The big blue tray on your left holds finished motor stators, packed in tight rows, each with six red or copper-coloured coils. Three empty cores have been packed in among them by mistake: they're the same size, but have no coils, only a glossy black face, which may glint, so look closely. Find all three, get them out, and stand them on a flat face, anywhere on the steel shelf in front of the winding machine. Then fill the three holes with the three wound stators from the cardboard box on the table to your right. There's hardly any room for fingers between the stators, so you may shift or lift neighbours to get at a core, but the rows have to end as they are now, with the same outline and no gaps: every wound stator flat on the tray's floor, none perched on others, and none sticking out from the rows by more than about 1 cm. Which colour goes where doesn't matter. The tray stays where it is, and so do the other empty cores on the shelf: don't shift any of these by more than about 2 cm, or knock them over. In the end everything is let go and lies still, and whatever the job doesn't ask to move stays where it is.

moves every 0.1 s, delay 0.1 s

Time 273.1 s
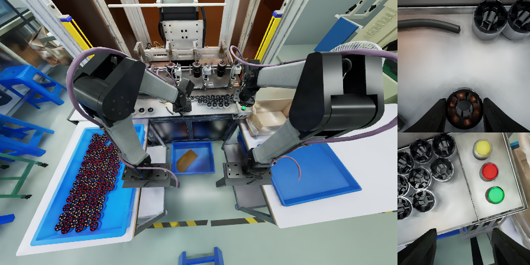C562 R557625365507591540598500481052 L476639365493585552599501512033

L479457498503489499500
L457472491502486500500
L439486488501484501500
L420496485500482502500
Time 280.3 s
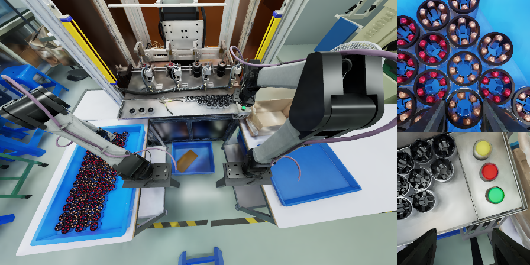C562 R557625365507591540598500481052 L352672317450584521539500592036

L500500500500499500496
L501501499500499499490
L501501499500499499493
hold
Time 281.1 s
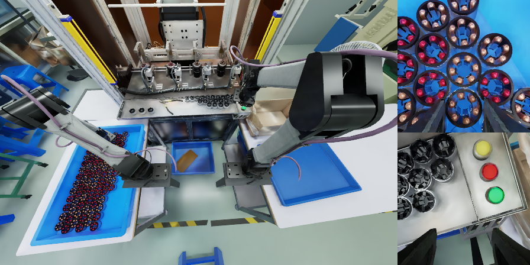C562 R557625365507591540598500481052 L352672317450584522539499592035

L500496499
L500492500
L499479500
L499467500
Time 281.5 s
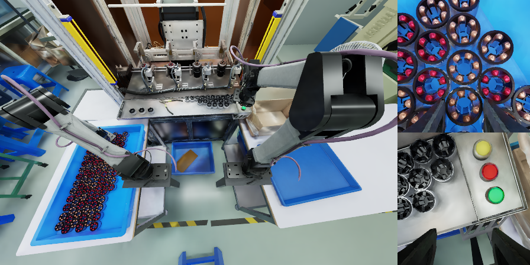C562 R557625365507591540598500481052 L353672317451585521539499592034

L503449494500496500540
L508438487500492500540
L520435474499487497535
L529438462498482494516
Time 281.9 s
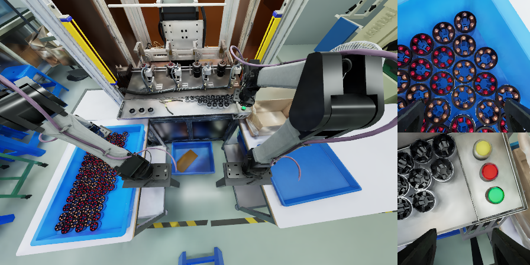C562 R557625365507591540598500481052 L353657316449584521536498593077

L536442453496478491508
L539445449495476490500
L541450449495476489500
L542454450494477488500
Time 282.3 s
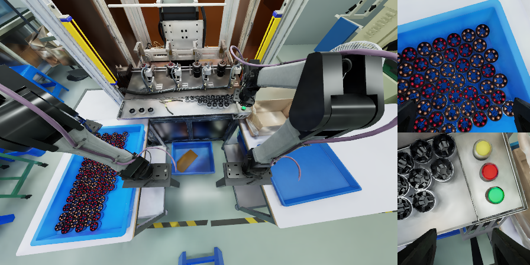C562 R557625365507591540598500481052 L360635306449585513517496599089

L537460456494479489500
L530463463495482491500
L524473471496486493500
L520481476496490495500
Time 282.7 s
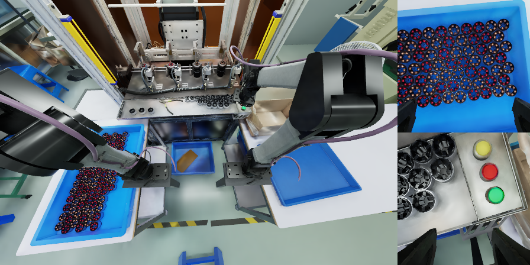C562 R557625365507591540598500481052 L368621296455589502497497600089

L514489484496494497500
L508492489497496499500
L503492493498498501500
L500490495499498502500
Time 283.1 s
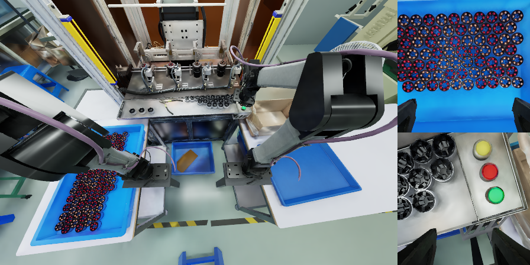C562 R557625365507591540598500481052 L373620292460592497491500600089

L498490496499499503500
L497490497499499504500
L498491498500499504500
L499494498
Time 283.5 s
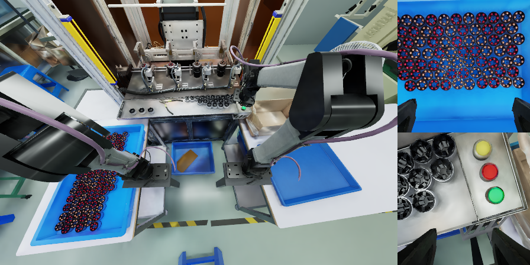C562 R557625365507591540598500481052 L373618291460591496490500600089

L499497499
hold
hold
hold
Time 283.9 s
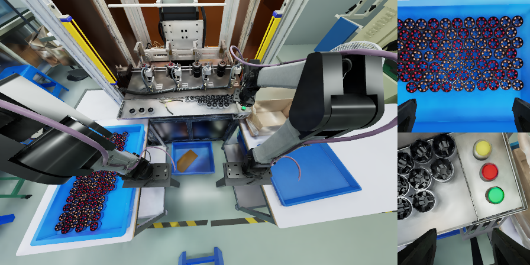C562 R557625365507591540598500481052 L373617291458591496490500599089

hold
hold
hold
hold
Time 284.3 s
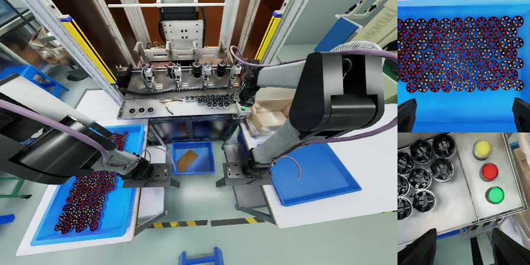C562 R557625365507591540598500481052 L372617291458591496489500599089

hold
hold
hold
hold
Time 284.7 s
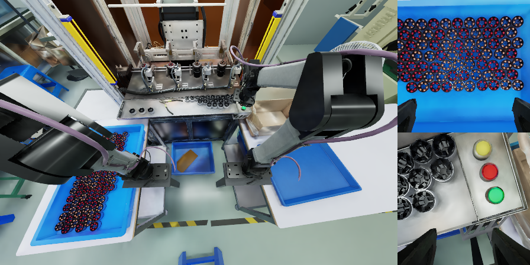C562 R557625365507591540598500481052 L372617291458591496489500599089

hold
hold
hold
hold
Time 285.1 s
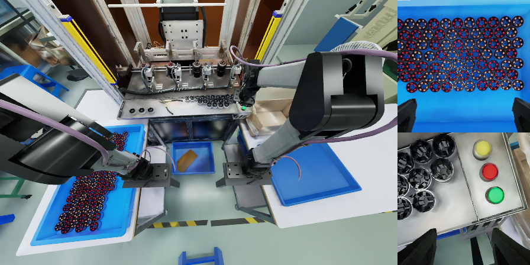C562 R557625365507591540598500481052 L372617291458591496489500599089

done
